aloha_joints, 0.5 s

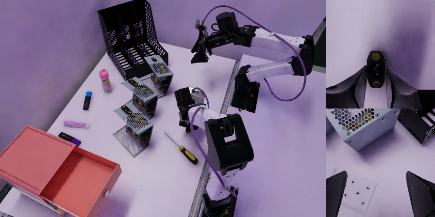R joints -9 41 35 -21 -24 -3, 266 -278 188, 87 28 -40, 24 -96 -13, 82. L joints -53 95 54 -20 21 32, 184 -5 38, 0 -58 -82, -100 0 0, 24. Camera 84 595 942, 21 -57 -80, -94 -35 0
[-0.922, 1.651, 0.939, -0.341, 0.365, 0.555, 0.29, -0.159, 0.707, 0.618, -0.370, -0.425, -0.051, 1.00]

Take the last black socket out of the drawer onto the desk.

[-0.923, 1.668, 0.937, -0.328, 0.359, 0.551, 0.21, -0.159, 0.707, 0.618, -0.370, -0.425, -0.051, 1.00]
